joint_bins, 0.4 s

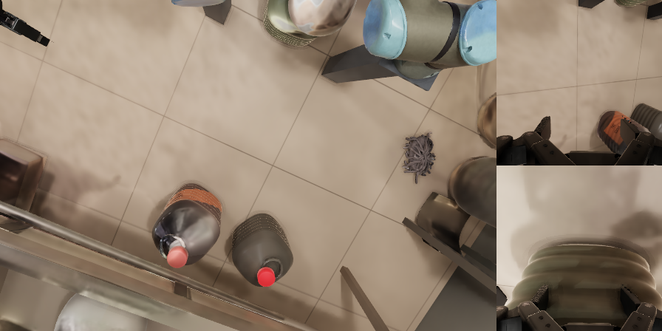R joints 108 14 72 -139 -76 190, 271 -3 109, -64 3 -77, 5 -100 -8, 88. L joints 206 -59 114 -129 -71 -65, -402 621 637, -18 -41 -89, 1 -91 42, 87. Camera -314 85 1531, -18 -14 -97, 43 -90 5

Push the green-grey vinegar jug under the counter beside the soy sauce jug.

129 127 132 126 128 130 255 128 128 128 128 128 128 253
